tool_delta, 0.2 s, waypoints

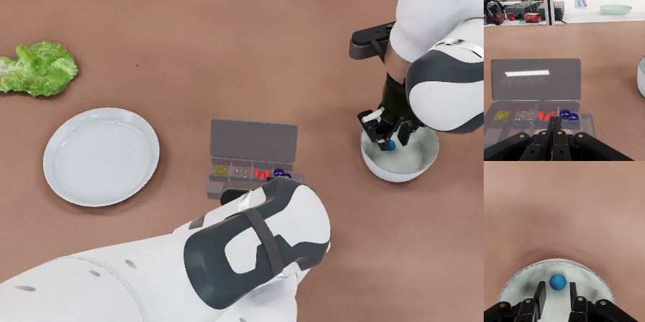R 225 826 533, 0 100 0, 95 0 32, 31. L 28 823 449, 8 50 86, 100 0 -10, 1. Camera 854, -2 86 52, 100 2 0

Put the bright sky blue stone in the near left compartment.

R501500508500500500501 L500500500500500500499
